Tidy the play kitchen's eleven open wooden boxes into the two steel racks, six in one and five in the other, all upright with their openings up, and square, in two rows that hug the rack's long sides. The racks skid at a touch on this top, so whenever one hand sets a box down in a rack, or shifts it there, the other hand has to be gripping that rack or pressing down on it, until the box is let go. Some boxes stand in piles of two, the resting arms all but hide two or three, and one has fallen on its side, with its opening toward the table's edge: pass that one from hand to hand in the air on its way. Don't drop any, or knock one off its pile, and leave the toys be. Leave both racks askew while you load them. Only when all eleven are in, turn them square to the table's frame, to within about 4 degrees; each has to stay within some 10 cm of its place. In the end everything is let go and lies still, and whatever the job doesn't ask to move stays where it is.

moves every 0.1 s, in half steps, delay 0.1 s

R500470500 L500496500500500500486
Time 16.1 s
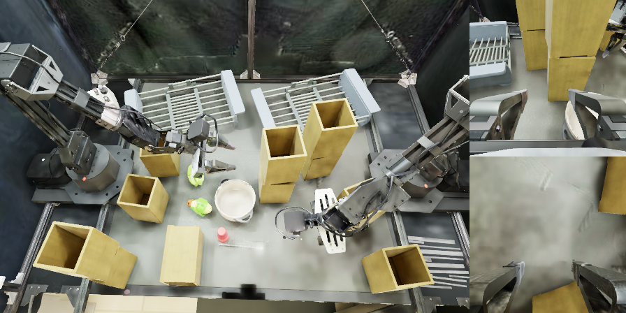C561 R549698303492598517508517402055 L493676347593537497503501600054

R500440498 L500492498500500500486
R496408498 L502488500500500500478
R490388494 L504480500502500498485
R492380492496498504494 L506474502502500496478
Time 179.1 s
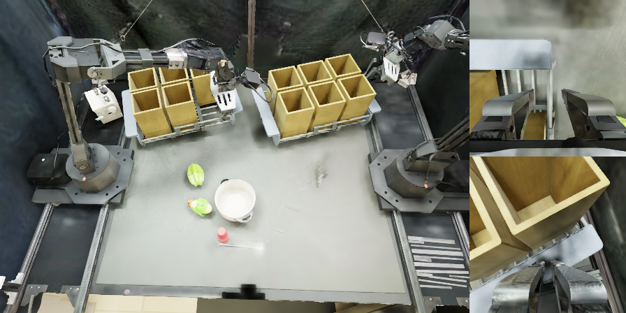C561 R602686420452587515472501404006 L484690395501600502477499597034

R506528494 L498540502
R513526487 L498518502
R521530481 L498506502
R529540475 L498504502
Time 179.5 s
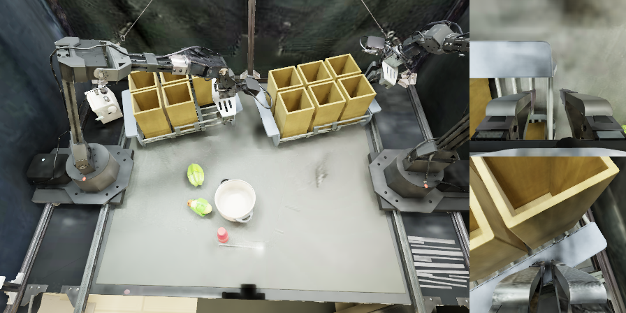C561 R602687420450585517472503404006 L484694395501600502477499597032

R531542469496502496500 L496504502498498502468
R532544462492502494500 L498504500498498502468
R535546442490506492500 L495504486500504502482
R538550422488510493500 L497500476500510500493
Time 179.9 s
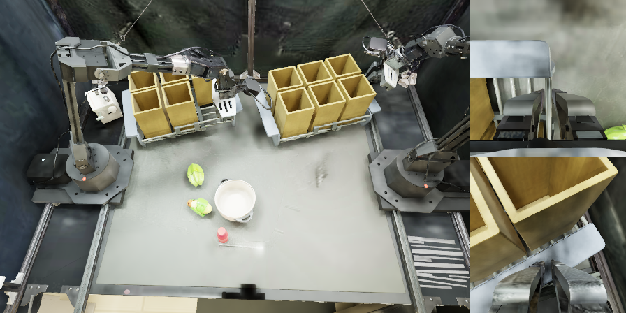C561 R603687420449583521470506405005 L484695395501600501477499597008

R534550414486512493500 L492500464500514500493
R526548413484510493500 L492500454500518500493
R500500500500500500500 L500500500500500500492
R500500500500500500500 L500500500500500500492
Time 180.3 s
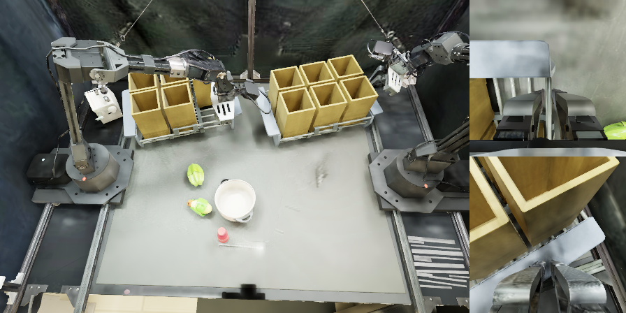C561 R606687417452583526465509407005 L483695391501600502482499598008

R498512502
R498510502
R498508502
R498508500
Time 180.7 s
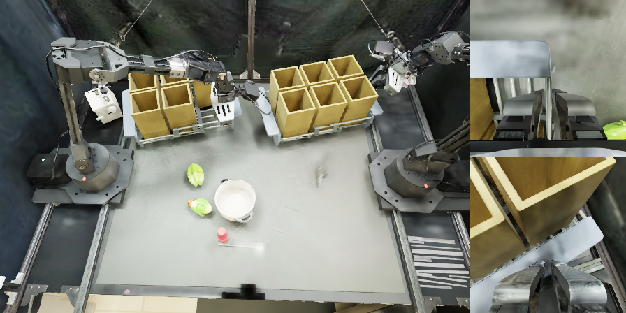C561 R606687417451583525465508407006 L483695391501600501481499598008

R498506502
R498506502
R499508488498502500500
R499508476498506500500
R502510466498510498500
R502510460496510498500
R502512458496510500500
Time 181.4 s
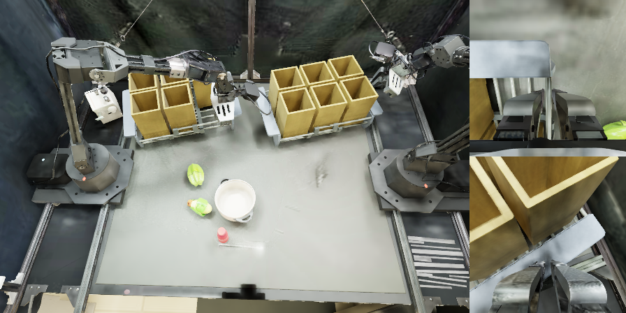C561 R606687414453583529460509409006 L483695391501600501481499598008

R502516456496510500500
R502516456496510500500
R502516456494510500500
R500520464492506500500
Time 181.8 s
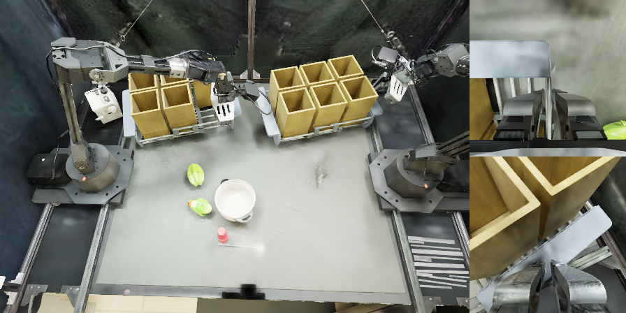C561 R607687409454582533454510412005 L483695391501600501481499598008

R498520464492506500500
R498518462492506500500
R498518462492506500500
R498520460492506500500
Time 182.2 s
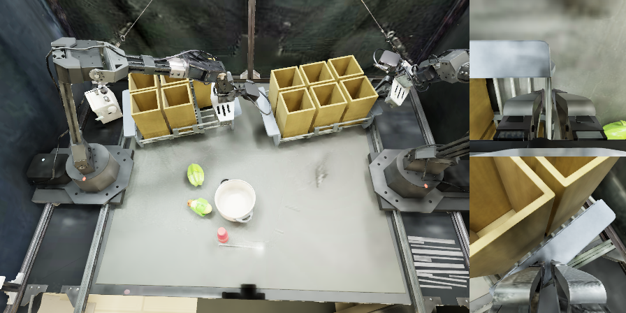C561 R607687406455582536450511414005 L483695391501600501481499598008

R496520462492504500500
R496522462492504498500
R496522464490504498500
R496524464490502500500
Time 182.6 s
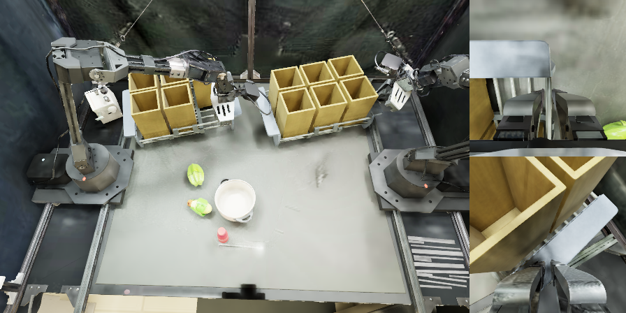C561 R607687403457582538446511416005 L483695391501600501481499598008

R496524464490502500500
R494524464490500500500
R494524464490500498500
R494526462488500501500
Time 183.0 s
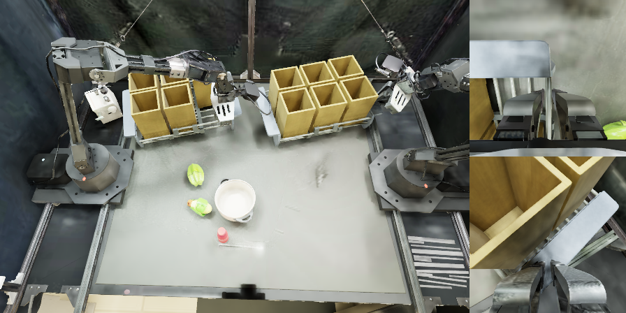C561 R607687401458582540444512418005 L483695391501600501481499598008

R494524464490500500500
R494524464490500500500
R494526462488500501500
R494526462488500501500
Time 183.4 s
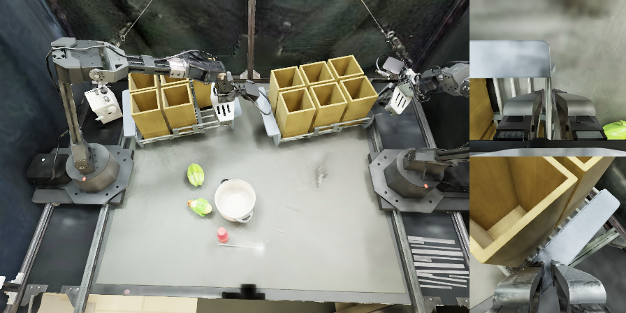C561 R607687400459581541443512419005 L483695391501600501481499598008

R494526462488500499500
R494526462488500499500
R494528460488500499500
R494528464490498498500
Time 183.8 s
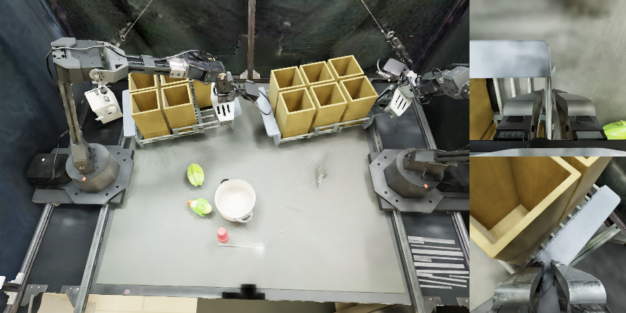C561 R607687398460581542441511420005 L483695391501600501481499598008

R493528468488496501500
R493528470488496501500
R493526470488496501500
R493528468488496501500
R500500500500500500500
hold
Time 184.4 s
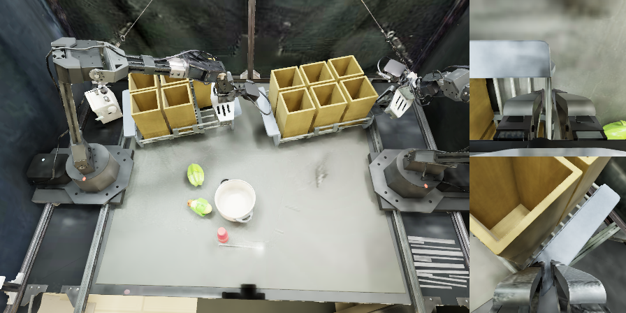C561 R607687398460581543440512421005 L483695391501600501481499598008

R500502498
R498504496
R500506496
R498506496
R498506496
R498504496
R500504496
R500504498
R500504496
R498502496
hold
R500498498 L497500488500504500492
R500494498 L495500476500510500492
R503466484 L492498464500514500492
R509438474 L492498454500518500492
R523408479504502500510 L490498448500520502492
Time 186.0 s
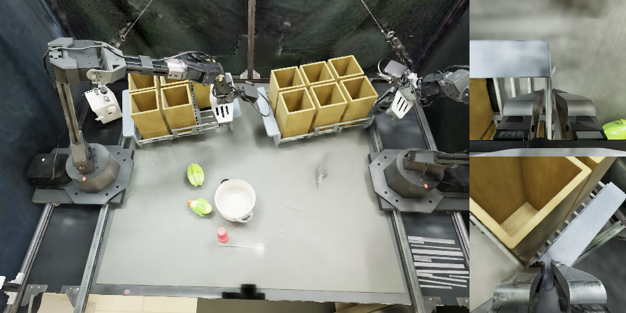C561 R607684393459582539441509420005 L482695389502600502485498599008

R533390488506502498510 L489498446500520502492
R538390496504502498519 L489498446500520502492
R540394502504502500515 L489498446498520500492
R536406506504502500519 L488498449498520500492
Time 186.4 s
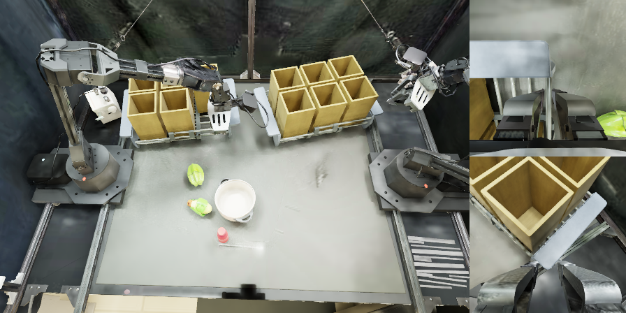C561 R612668391459582539441509420028 L481695382501600502494498600008

R536412508506504500512 L488498449498518500492
R522442509506502498506 L486500449500518502492
R512466507 L486500449500518502492
R504480510 L490500460500514500492
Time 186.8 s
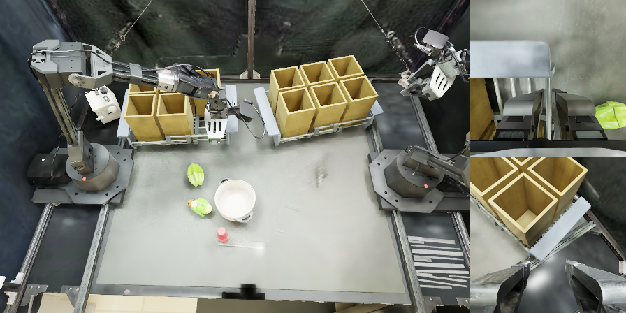C561 R617659390460582540440509420040 L478695375501600502502498600008

R504482510 L495498474500510500492
R504482510 L497500484498506500492
R502482510 L499500488
R502488508 L499500486
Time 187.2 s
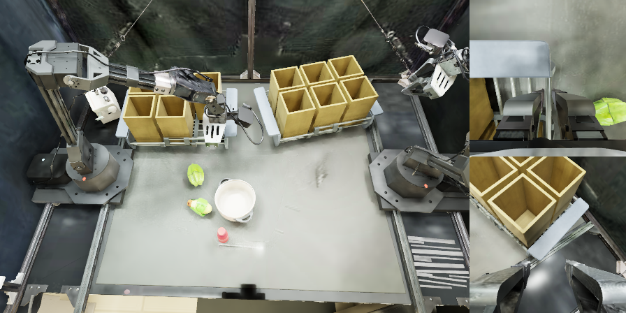C561 R617658391460582541440510420040 L478695374502600502504498600008

R502492504 L499498488
R500496502 L499498488
L499498488
L499498486
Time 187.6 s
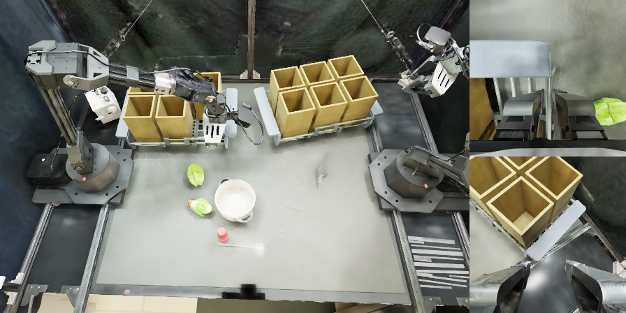C561 R617657391460582542440511421040 L478695374502600502504498600008

L499500488
L499498488500506502526
L499498488498504502526
L499498488498504502520
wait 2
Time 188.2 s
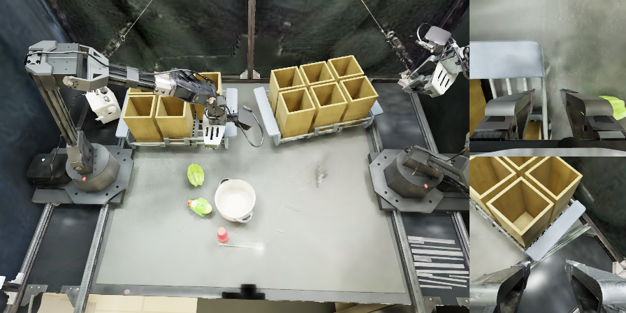C561 R617657391460582542440512421040 L478695372501600501507499600033

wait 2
L502470500
L502442500
L522408499504498494500
L544386498506494490500
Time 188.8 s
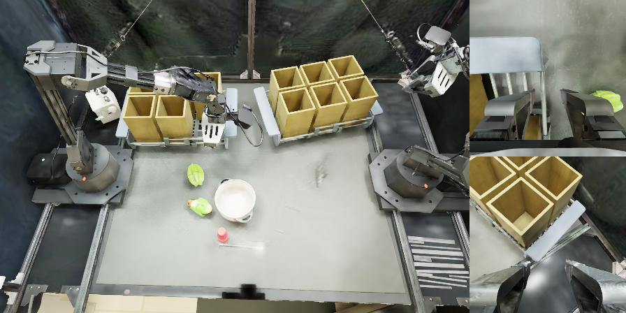C561 R617657391460582542440512421040 L477689372498600501507500600033

L586406492509488484492
L616434489511482481492
L637468486513480479485
L645492483513478479489
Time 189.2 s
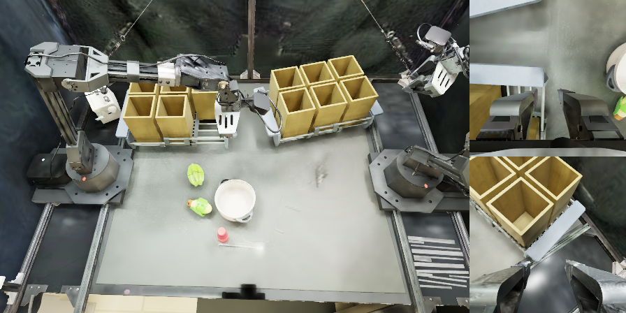C561 R617657391460582542440512421040 L495677370508600506497494600021

L649498485513478477487
L649500485515478477492
L622506488511482481494
L592514492509486486500
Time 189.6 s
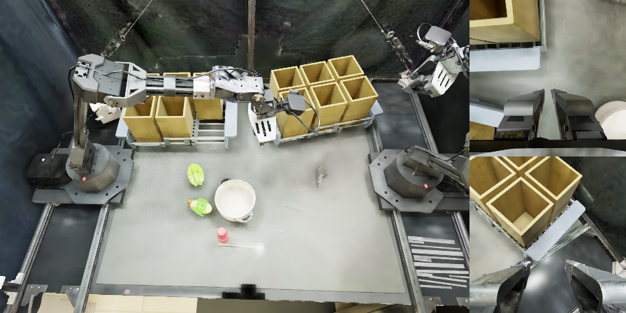C561 R617657391460582542440512421040 L519679366517597515483488598005

L554506497506492490500
L526494503504496494500
L512484507502498494500
L508484506502498494500
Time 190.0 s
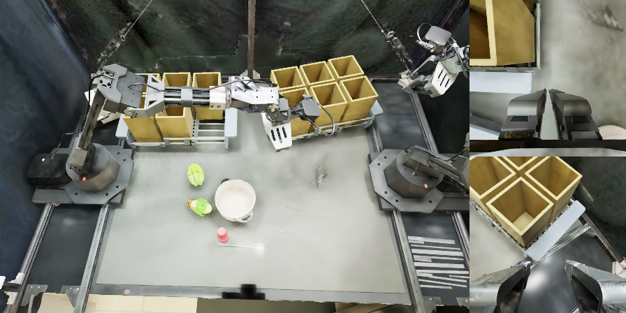C561 R617657391460582542440512421040 L525682365518597517481486597002

L508484506
L506486506
L506486504
L502490502
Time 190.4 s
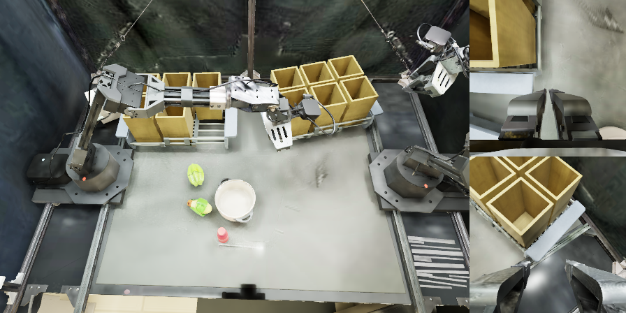C561 R617657391460582542440512421040 L525682366519596518480486597002

L502490502
L502490502
L502488502
L500492500
L500490502
L500494500
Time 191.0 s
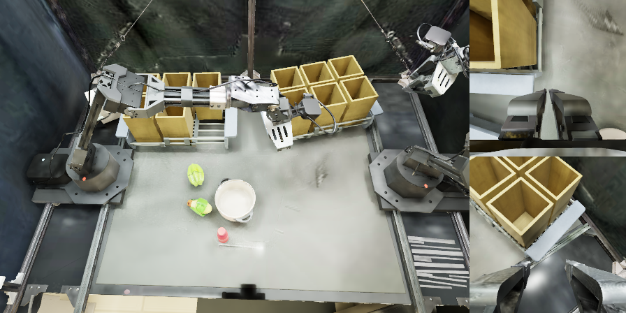C561 R617657391460582542440512421040 L525681366520596518480486597002

L500494500
hold
hold
hold
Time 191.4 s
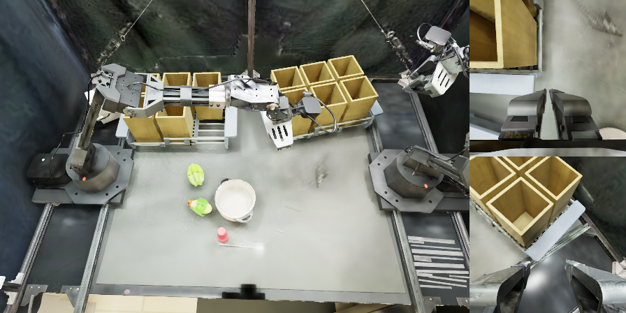C561 R617657391460582542440512421040 L526680366520596518480486597002

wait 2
L500522498
L500544498
L498560500
L496570500
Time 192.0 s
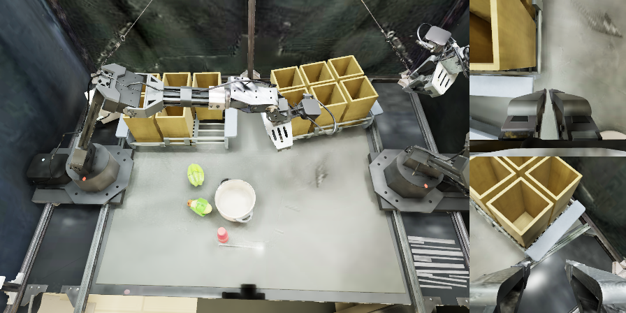C561 R617657391460582542440512421040 L526683366523596518480486597002

L494558500
L492544500500498508500
L491538512500498508500
L489534523498500508500
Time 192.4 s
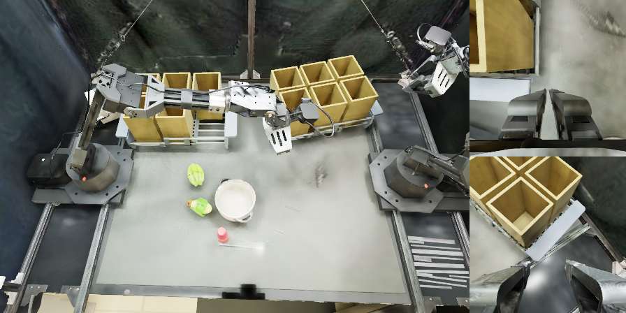C561 R617657391460582542440512421040 L526686366523595519480486597002

L486532535498502506500
L482530541500504506500
L480526541500506506500
L480518537500508504500
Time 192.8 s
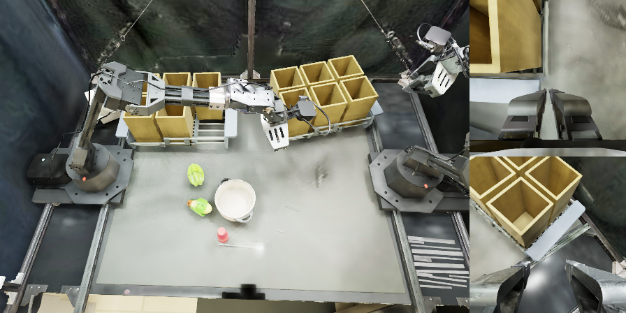C561 R617657391460582542440512421040 L525689370523596517484486598002

L478512543500508504500
L474512553500506504500
L475512559500506504500
L475516561500506504500
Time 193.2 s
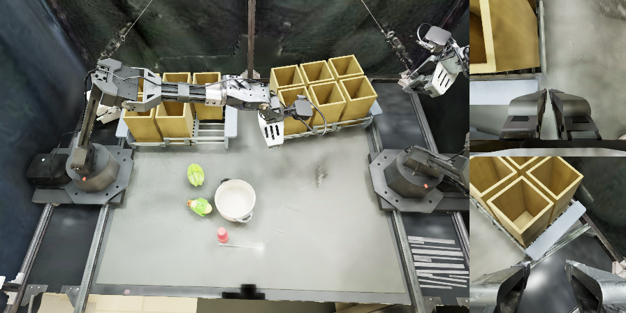C561 R617657391460582542440512421040 L523689374524596516491486599001

L477516561500506504500
L477514559500506504500
L475516559500506504500
L477514559500506504500
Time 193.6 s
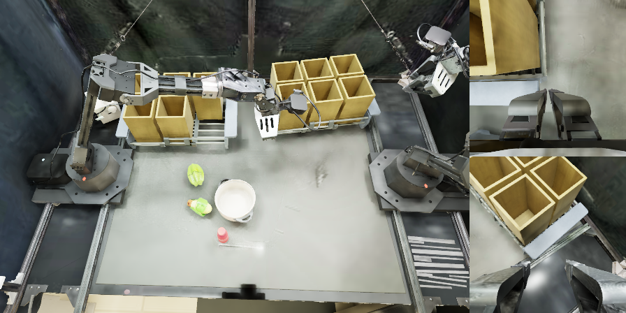C561 R617657391460582542440512421040 L521689381525596514498486599001

L479514557500506504500
L479514557498504504500
L479514557498506504500
L479514561500506504500
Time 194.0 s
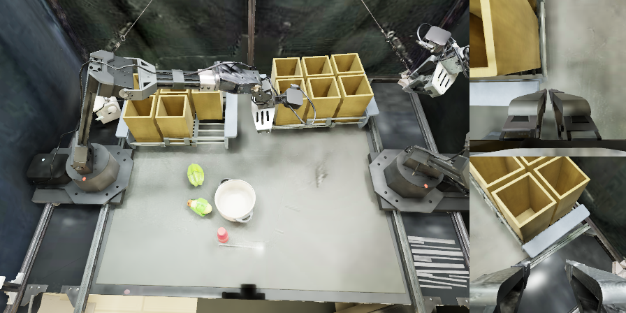C561 R617657391460582542440512421040 L519689387525596513505486599001

L480516547
L484516535
L487514523
L489516519
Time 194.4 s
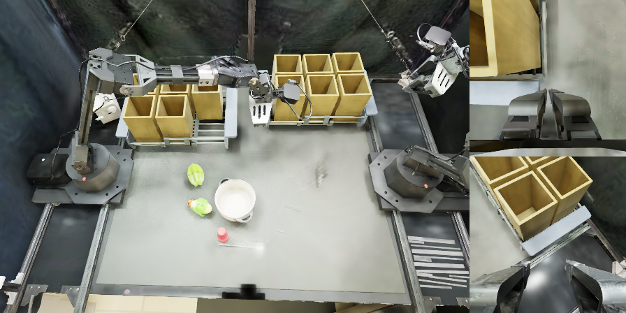C561 R617657391460582542440512421040 L518689390525596513506485599001

L487516521
L487516519
L489514517
L491512514
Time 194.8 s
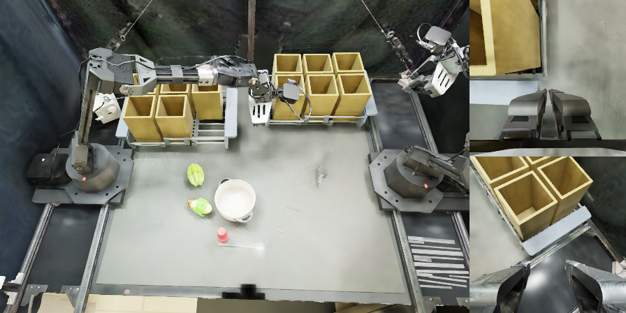C561 R617657391460582542440512421040 L518689391525596513506486599001

L494510508
L496508502
L496510502
L498510498
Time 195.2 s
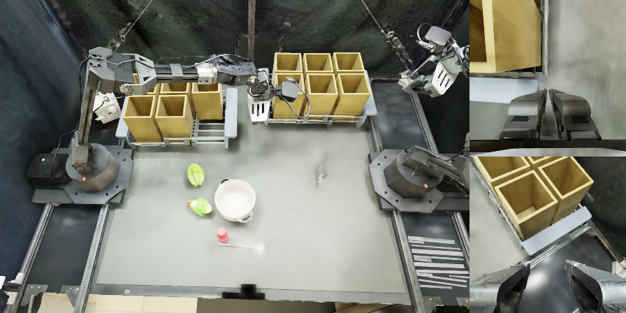C561 R617657391460582542440512421040 L517690392524596513505485599001

L500506500
L500506498
L500506498
hold
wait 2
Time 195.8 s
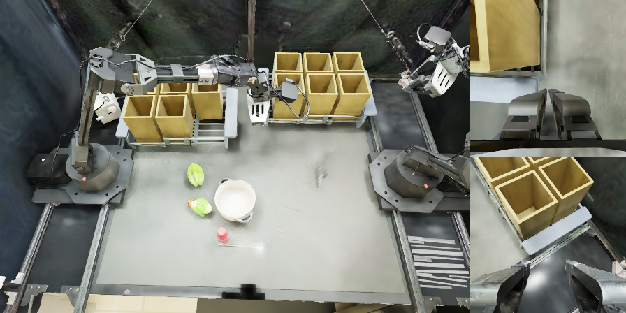C561 R617657391460582542440512421040 L517691392524596513505486599001

hold
L502498500
L499500486
L501498472
L499474472500500498505
L501446472
L494410466500502498507
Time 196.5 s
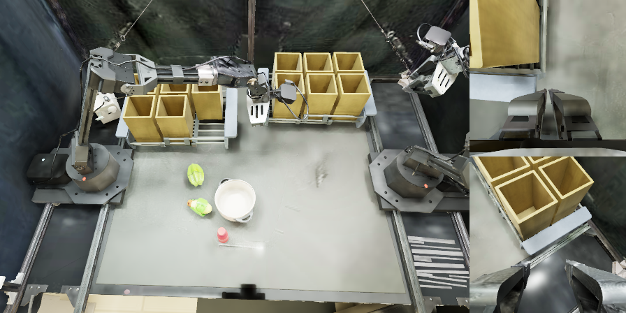C561 R617657391460582542440512421040 L514689392521597513504486599004

L492380458500502494507
L485372447502502492515
L477378435502504492512
L469388431500504494517
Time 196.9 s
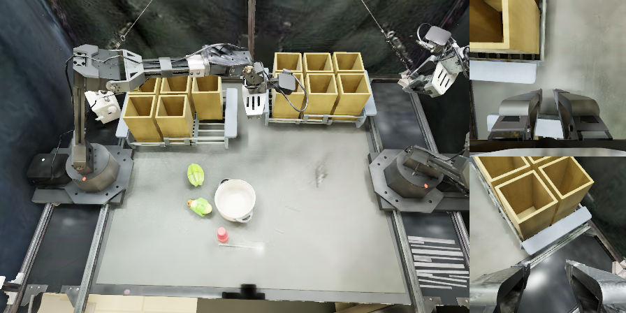C561 R617657391460582542440512421040 L511674387522597513503486599019

L461400430500504496512
L461414436500502496515
L465424440500502496510
L478450453500504498505
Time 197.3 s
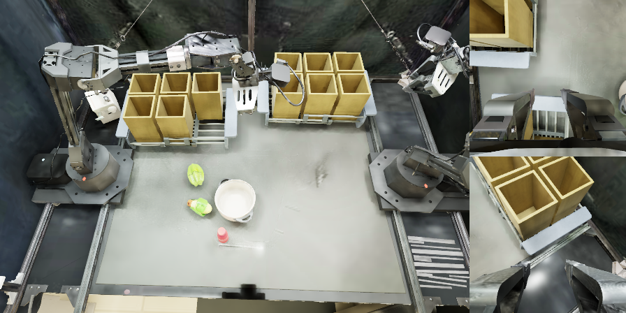C561 R617657391460582542440512421040 L505660380523596513503486599039

L490470466
L499482476
L499486478
L499486478
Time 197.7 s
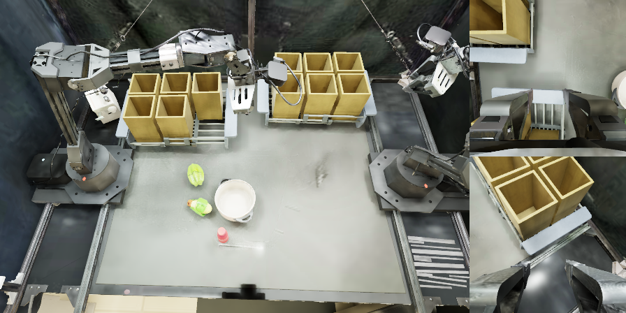C561 R617657391460582542440512421040 L503658378523596513504485599039

L499490484
L502494490
L500496496
hold
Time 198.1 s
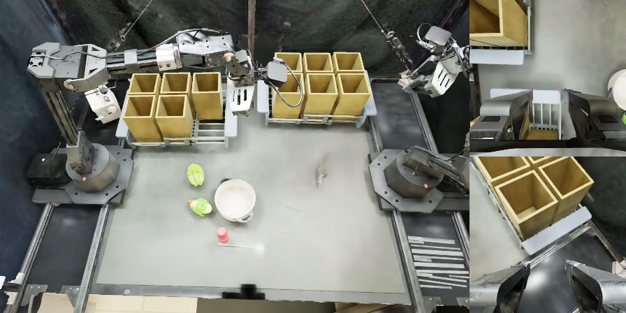C561 R617657391460582542440512421040 L503657376524596513505485599039

hold
hold
hold
hold
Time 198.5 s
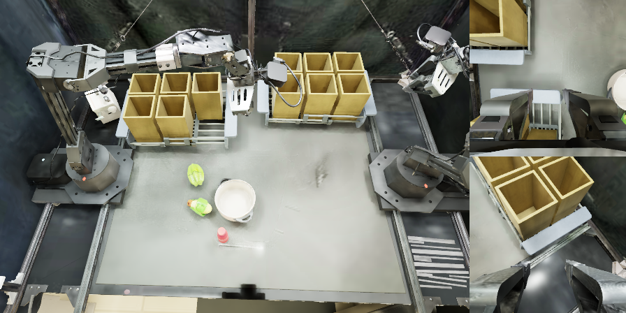C561 R617657391460582542440512421040 L503656376524596513505485599039

hold
hold
hold
hold
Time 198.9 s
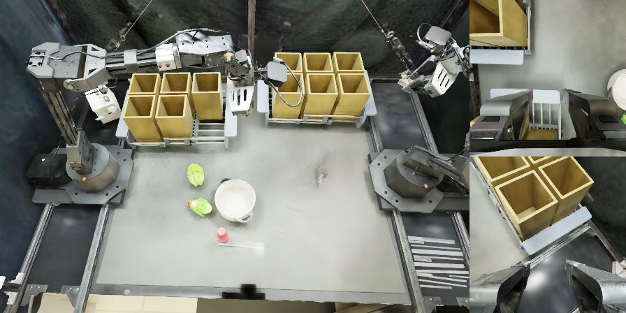C561 R617657391460582542440512421040 L503656376524596513505485599039

hold
hold
hold
hold
